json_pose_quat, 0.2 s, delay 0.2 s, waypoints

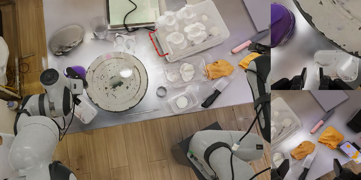R 234 -624 351, 24 -24 -94, -71 -71 0, 89. L 507 145 68, -2 -1 -100, -94 -35 2, 30. Camera 143 -4 1302, 20 -11 -97, -47 -88 0
{"right": {"position": [0.234, -0.624, 0.351], "rotation": [0.067, 0.910, -0.377, 0.158], "gripper": 0.089}, "left": {"position": [0.507, 0.145, 0.068], "rotation": [0.009, 0.821, -0.572, -0.007], "gripper": 0.030}}

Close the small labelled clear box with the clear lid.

{"right": {"rotation": [0.066, 0.910, -0.376, 0.161], "gripper": 0.090}, "left": {"position": [0.502, 0.156, 0.048], "rotation": [0.005, 0.826, -0.564, -0.004]}}
